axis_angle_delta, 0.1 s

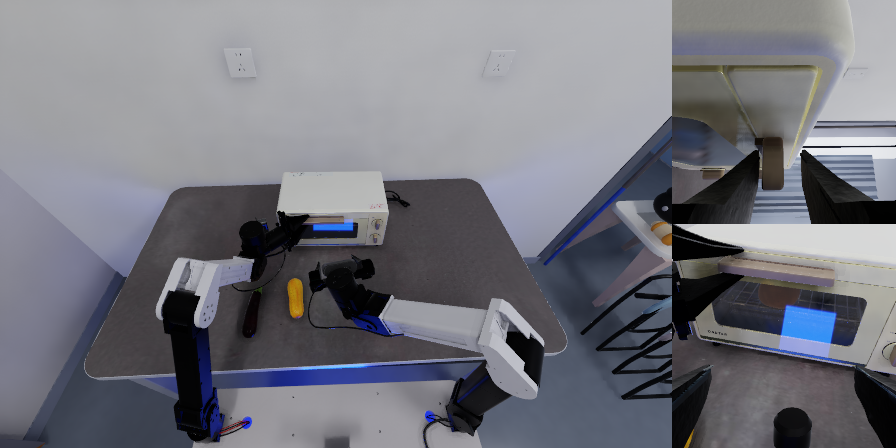R 351 -13 185, 91 18 -36, 20 -98 1, 93. L 508 77 188, 61 -79 0, 0 0 100, 27. Camera -83 3 848, 66 -2 -75, -4 -100 0

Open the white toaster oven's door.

right position: 0.0 0.0 0.0; gripper: 9.4
left position: -0.3 -0.2 -0.4; rotation: -0.05 0.72 -0.69 1.1; gripper: 2.8
